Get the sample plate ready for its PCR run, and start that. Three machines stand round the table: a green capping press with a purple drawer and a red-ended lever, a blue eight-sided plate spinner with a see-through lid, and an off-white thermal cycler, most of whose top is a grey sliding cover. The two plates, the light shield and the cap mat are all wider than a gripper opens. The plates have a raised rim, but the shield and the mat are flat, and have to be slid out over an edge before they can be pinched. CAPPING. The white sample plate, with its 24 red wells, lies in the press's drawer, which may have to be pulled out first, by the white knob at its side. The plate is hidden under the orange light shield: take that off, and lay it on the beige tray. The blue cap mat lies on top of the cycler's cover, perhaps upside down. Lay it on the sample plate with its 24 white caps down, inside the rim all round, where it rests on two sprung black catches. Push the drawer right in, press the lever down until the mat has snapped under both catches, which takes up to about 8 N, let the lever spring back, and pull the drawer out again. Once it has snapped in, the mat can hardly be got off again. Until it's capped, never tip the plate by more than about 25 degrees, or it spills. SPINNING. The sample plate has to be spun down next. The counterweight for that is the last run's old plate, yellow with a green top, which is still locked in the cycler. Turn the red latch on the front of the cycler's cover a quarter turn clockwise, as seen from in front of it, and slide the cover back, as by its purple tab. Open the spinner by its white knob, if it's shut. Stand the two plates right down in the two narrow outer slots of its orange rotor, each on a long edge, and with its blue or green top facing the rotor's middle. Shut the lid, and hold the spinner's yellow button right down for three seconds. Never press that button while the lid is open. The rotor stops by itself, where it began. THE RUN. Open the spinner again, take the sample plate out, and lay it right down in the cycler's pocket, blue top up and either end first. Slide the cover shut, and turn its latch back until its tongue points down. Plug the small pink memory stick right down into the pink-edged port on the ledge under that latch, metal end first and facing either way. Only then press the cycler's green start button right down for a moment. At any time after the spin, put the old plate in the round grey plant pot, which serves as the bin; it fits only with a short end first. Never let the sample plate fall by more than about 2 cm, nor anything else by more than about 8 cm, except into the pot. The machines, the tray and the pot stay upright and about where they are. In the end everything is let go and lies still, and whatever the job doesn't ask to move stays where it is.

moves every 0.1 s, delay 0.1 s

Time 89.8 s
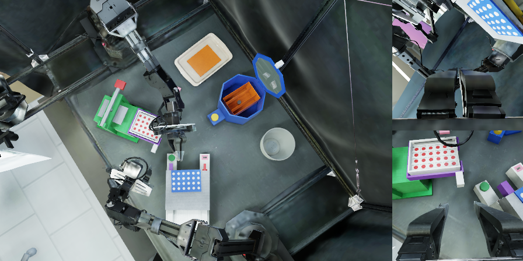C581 R459789267532567567589502455042 L490762266510515402425436483000

L484505525503505515500
L488506529503505512500
L483509532504507515500
L486507528503505513500
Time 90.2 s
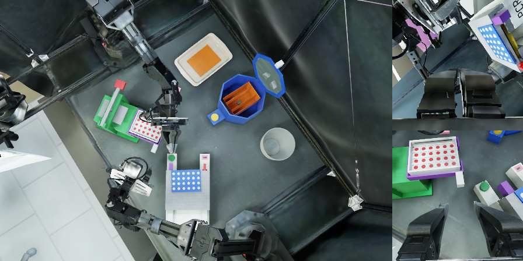C581 R459789267532567567589502455042 L484764274498520402440422485000

L485509530504505513500
L480511533505507516500
L485508528504505514500
L485509529504505514500
